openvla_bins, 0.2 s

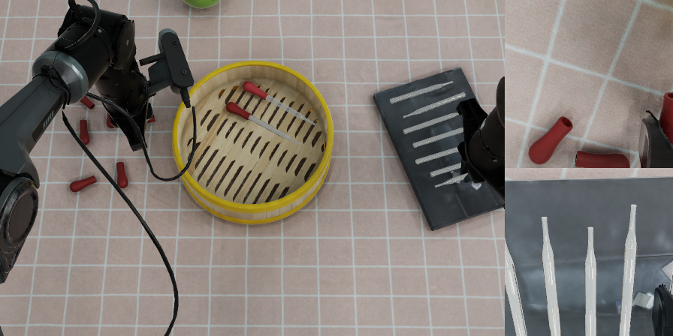R 293 6 869, 2 34 94, 31 89 -33, 6. L -162 -67 918, 2 36 93, 29 89 -34, 10. Camera 865, -2 -35 -94

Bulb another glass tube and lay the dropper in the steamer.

124 122 112 144 122 124 0 131 121 103 141 133 107 0
